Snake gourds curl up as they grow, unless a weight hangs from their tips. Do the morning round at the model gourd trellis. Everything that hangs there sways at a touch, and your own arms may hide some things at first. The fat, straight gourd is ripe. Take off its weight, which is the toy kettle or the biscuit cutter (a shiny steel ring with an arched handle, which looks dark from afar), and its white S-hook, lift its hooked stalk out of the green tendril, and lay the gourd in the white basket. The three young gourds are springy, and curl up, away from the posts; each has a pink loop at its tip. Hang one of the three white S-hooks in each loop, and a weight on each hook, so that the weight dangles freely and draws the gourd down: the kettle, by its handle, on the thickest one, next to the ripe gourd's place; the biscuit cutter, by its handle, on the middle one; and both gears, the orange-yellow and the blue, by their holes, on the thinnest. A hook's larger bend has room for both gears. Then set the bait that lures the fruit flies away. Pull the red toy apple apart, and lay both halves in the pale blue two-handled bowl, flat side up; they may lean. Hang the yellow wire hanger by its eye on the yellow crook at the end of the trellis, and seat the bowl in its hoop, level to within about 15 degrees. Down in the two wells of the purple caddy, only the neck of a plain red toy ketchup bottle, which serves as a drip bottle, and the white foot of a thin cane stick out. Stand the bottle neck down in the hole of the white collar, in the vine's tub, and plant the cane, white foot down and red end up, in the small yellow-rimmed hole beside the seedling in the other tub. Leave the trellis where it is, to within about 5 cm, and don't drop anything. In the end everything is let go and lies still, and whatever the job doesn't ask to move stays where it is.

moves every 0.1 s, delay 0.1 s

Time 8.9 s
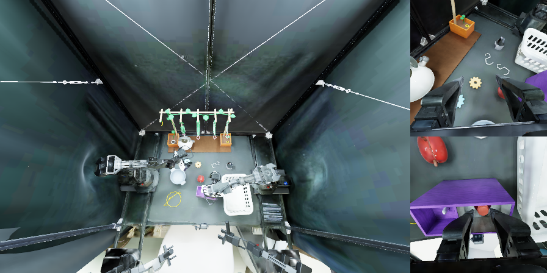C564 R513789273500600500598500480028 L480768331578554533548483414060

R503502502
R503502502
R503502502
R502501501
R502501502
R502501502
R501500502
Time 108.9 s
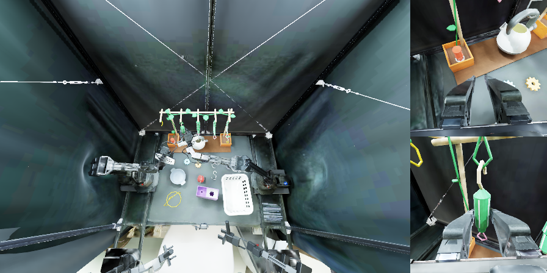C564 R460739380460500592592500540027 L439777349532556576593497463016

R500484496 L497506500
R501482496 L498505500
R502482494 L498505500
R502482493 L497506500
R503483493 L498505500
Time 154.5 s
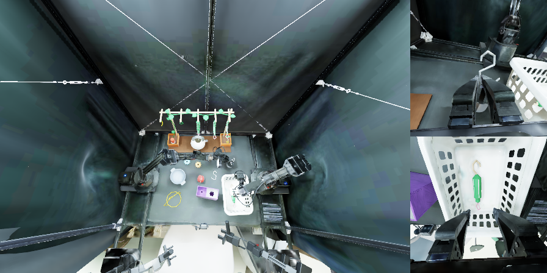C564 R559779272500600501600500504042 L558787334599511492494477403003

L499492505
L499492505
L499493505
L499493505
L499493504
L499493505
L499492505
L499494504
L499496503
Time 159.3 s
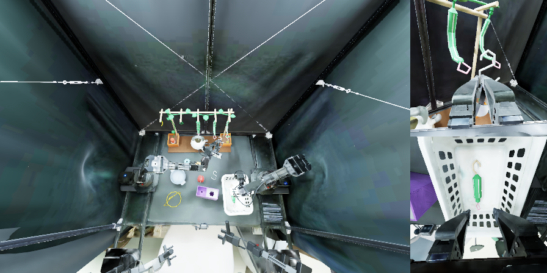C564 R559779272500600501600500504042 L527742359549489586585484450003

L501502500
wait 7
L494502503500499500498
L487502506499498500498
L484503507
L483500508499497499498
L484496509500497498498
L484496510
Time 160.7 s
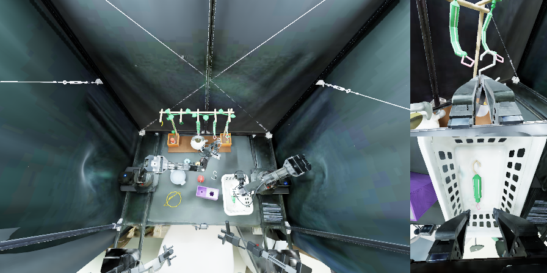C564 R559779272500600501600500504042 L525746359549491587586486450003

L484496511
L484495510
L488495509
L490494508
L492493507
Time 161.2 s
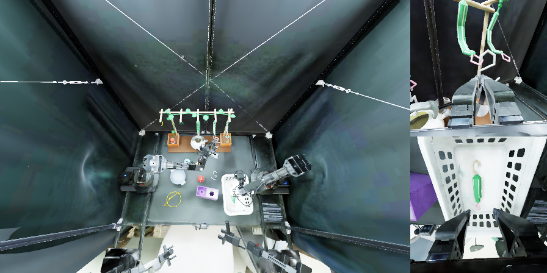C564 R559779272500600501600500504042 L522746361548490587586486451003

L493493506
L495498503
L497502503500499499498
L498505502
L499507501
L498512502
L497514503
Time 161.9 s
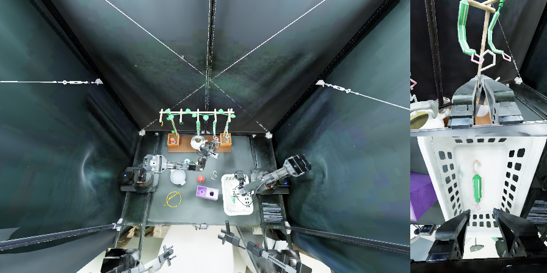C564 R559779272500600501600500504042 L522747361548490587586485451003

L496515504
L495514503
L495514504
L495516504
L494519504
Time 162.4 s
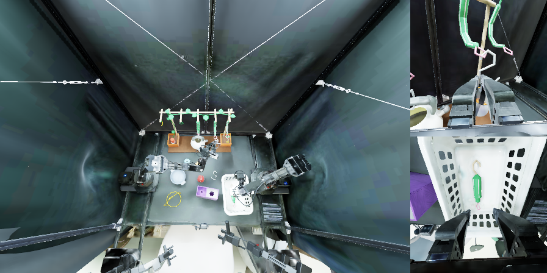C564 R559779272500600501600500504042 L522752361548489587586485451003

L492523505
L492522509
L492521513
L493519519
L494517522
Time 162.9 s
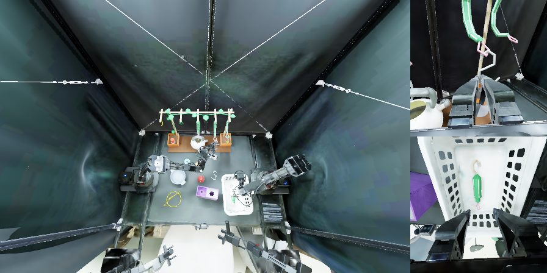C564 R559779272500600501600500504042 L521759362549489587585485450003

L494514524
L495513524
L496511522
L496509520
L496508517
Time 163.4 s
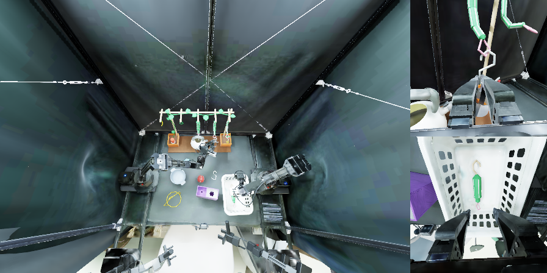C564 R559779272500600501600500504042 L520764370548490587586486450003

L497506515
L497505514
L496504513
L495505514
L496505513
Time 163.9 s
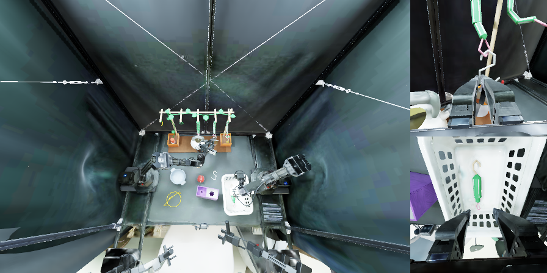C564 R559779272500600501600500504042 L520765374549490587586486450003

L496503510
L497502506
L496500505
L496501505
L496501505
L496501505
L496501505
L496501505
L496501505
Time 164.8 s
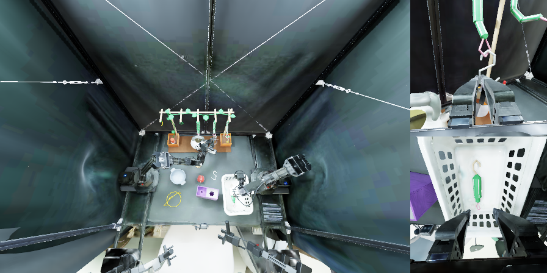C564 R559779272500600501600500504042 L520766375548490587586486451003

L497501503
L498500502
hold
hold
hold
L500500500500500499514
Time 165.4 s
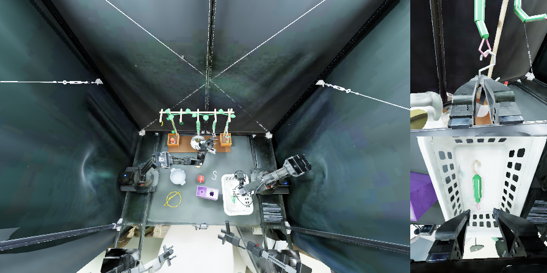C564 R559779272500600501600500504042 L520766376548490587586485451003

L499499500500500499509
L500500500500500500505
hold
hold
hold
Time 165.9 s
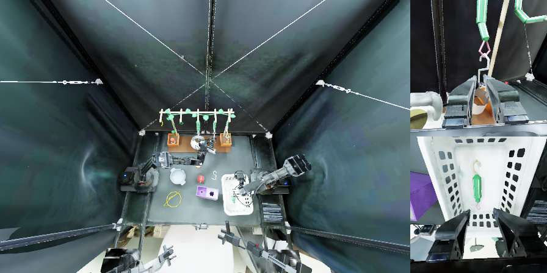C564 R559779272500600501600500504042 L519766376547490587586484452012

L494501489
L488502477
R497495514501496499487 L486502473500502501500
R494490528502491498487 L489498471499504501500
R491485538502489498493 L490499474499504501500
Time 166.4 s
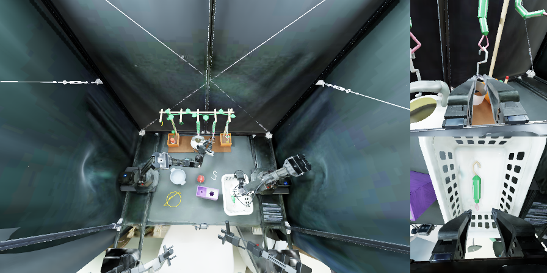C564 R559779274501600501600499509033 L515769371547491588586486452012

R484485538502489499492 L486502481498505504508
R479487536502489499493 L485504483496508506508
R477490536502489499500 L484505485495510507500
R484493524501493499500 L489502490497507505500
R481495523501493500493 L488505489496508506508
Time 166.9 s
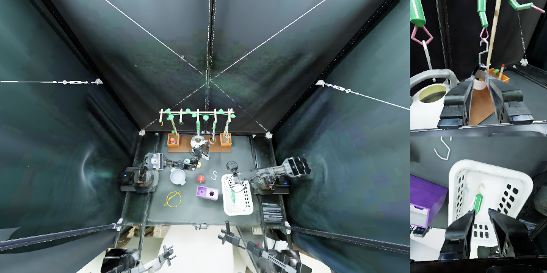C564 R552774289504600504596495527023 L510771364555499583583489445019

R476496525501490500493 L485508489495509507508
R470497531501488500500 L482510488494510509505
R479497522500493500500 L486507493496507506500
R479502520500492501500 L486507492495507506509
R474506522500489501500 L483512489493509508508
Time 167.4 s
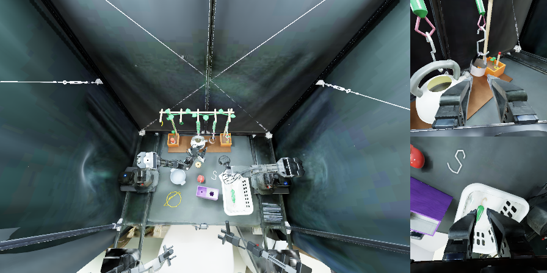C564 R543774299505600505590494544017 L504775360565512575576493435031

R469508525499487501500 L480513489492510509505
R470514525499487501500 L478516488491510509509
R471520521499486502500 L477517488491510510509
R472521518499487503500 L479516487491509510505
R476526513499488503500 L479516488491509510509
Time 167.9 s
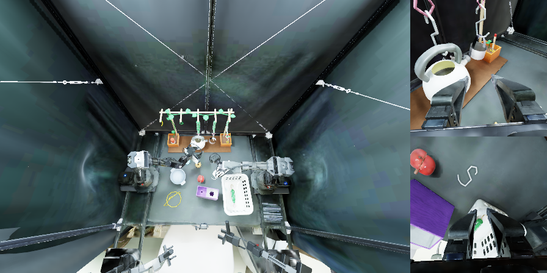C564 R531783309504600504577494563017 L495782355572531562567494426043

R480530510498488502500 L479517487491508510509
R482533508498488502500 L478518488491508510505
R489521506499493502500 L485513492494505507500
R490523504499493502500 L485513492494505508509
R490530502499491502500 L483514490492506509509
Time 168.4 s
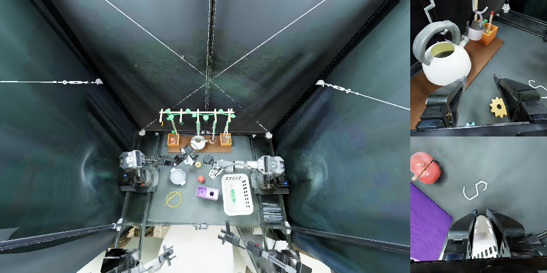C564 R525796311502600502566497575017 L488787351573546550559492420055

R490537502498490502500 L479517489491507511505
R494525502499494502500 L485513493494504508500
R498511502 L485513491492505510500
L483515488489507513500
L478518489488508516500
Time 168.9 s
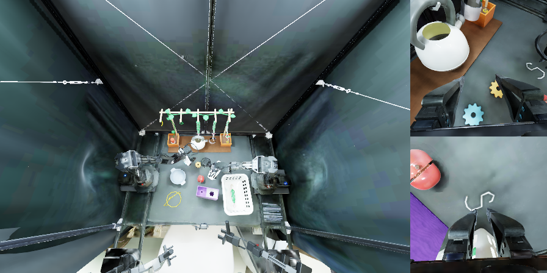C564 R522805311500600501559499581017 L481793346569563536554489416059

R501499501 L479517490488508518500
L480517489488508519500
R499499501 L481516490490507520500
L487511494495505514500
L490510495494505515500
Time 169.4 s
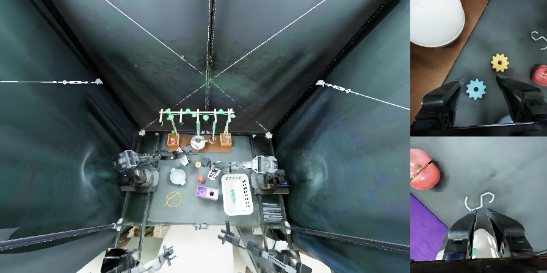C564 R522806311500600501559499581017 L473799342553583518548489413059

R499499501 L490510496493505518500
R499499501 L489511495492506521500
L490510494493506520500
L493508495494504515500
L494507495495504516500
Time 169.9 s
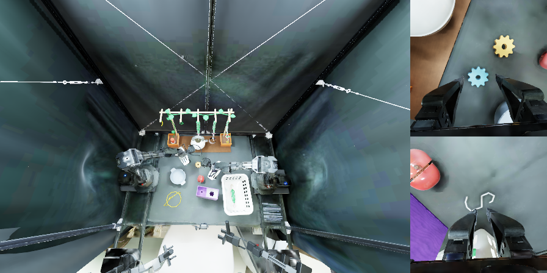C564 R522806311500600501559499581017 L468803340530595507543493410059

L494506494495505519500
L494506494495506522500
L495505493496506523500
L497502494497504515500
L498499495499502507500
